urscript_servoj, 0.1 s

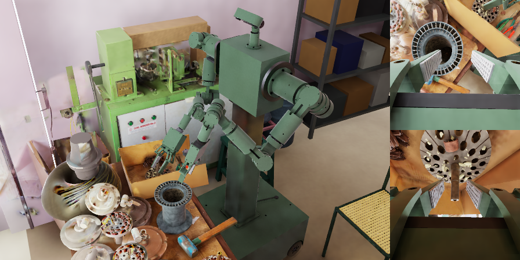R joints 108 -106 36 80 -27 -72 48, 502 -91 81, 70 12 -71, -17 99 0, 48. L joints -131 -95 124 -100 -28 115 15, 513 189 236, 19 -28 -94, -90 -43 -5, 62. Camera 1213 1297 1374, -46 -68 -56, -83 56 0
servoj([1.8866, -1.8479, 0.6327, 1.3961, -0.4715, -1.2528, 0.8377]) # right
rq_move(110) # right
servoj([-2.2834, -1.6643, 2.1710, -1.7388, -0.4931, 2.0008, 0.2537]) # left
rq_move(71) # left

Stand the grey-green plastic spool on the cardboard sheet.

servoj([1.8710, -1.8481, 0.6270, 1.4410, -0.4769, -1.2903, 0.8205]) # right
rq_move(105) # right
rq_move(68) # left
